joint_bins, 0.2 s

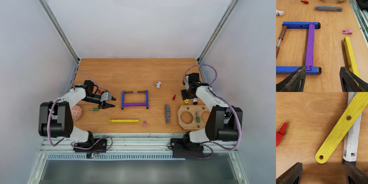R joints -3 84 53 -40 10 -12, 314 -352 89, 31 -18 -93, 9 -97 22, 54. L joints 1 88 49 -52 60 91, 239 161 132, 0 -87 -50, -100 0 0, 46. Camera -107 4 858, 51 0 -86, 0 -100 0

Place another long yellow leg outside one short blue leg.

136 137 132 127 144 162 148 128 128 128 128 128 128 127
